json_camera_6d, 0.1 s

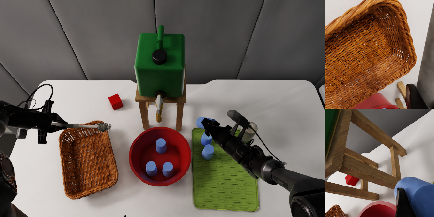R 162 54 817, -38 -43 82, 71 43 56, 35. L -354 60 833, 44 22 87, 6 -97 22, 14. Camera 896, -2 -54 -84
{"right": {"position": [0.162, 0.054, 0.817], "rotation": [0.592, -0.793, -0.146, 0.710, 0.428, 0.559], "gripper": 0.035}, "left": {"position": [-0.354, 0.060, 0.833], "rotation": [-0.898, 0.039, 0.439, 0.063, -0.974, 0.216], "gripper": 0.014}}

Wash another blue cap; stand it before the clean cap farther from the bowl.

{"right": {"position": [0.199, 0.067, 0.822], "rotation": [0.560, -0.803, -0.202, 0.790, 0.445, 0.421], "gripper": 0.000}, "left": {"position": [-0.354, 0.060, 0.833], "rotation": [-0.898, 0.038, 0.439, 0.064, -0.974, 0.215], "gripper": 0.000}}
